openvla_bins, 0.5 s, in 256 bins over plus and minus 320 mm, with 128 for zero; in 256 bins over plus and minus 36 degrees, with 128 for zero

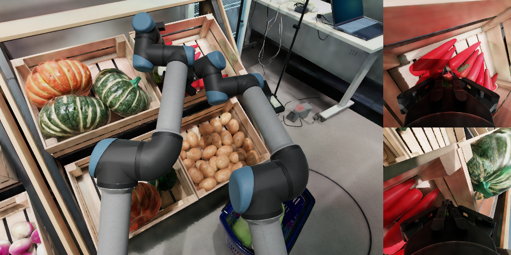R -133 -180 1023, -81 25 53, -58 -36 -73, 1. L -132 -333 1100, 13 12 98, 99 -9 -12, 16. Camera 1459, 0 -69 -73

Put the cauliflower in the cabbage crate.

128 127 129 128 128 128 0 128 129 128 128 128 128 48
